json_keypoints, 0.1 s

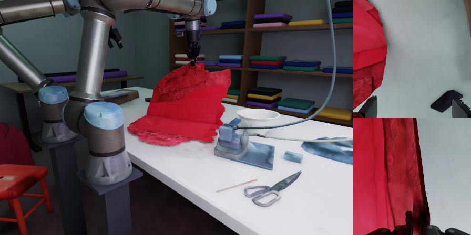R 636 -44 335, 17 8 -98, 96 23 19, 10. L 378 300 414, 47 3 -88, -4 100 1, 88. Camera -328 -879 411, 68 68 -29, 71 -71 0
{"right": {"points": [615.2, -54.2, 453.0, 621.8, -47.6, 332.5, 650.0, -40.8, 338.0]}, "left": {"points": [321.7, 297.1, 519.4, 376.3, 354.2, 414.3, 380.3, 246.7, 413.1]}}

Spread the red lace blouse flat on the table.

{"right": {"points": [626.5, -50.6, 442.5, 637.3, -43.1, 322.8, 656.7, -38.4, 326.6]}}
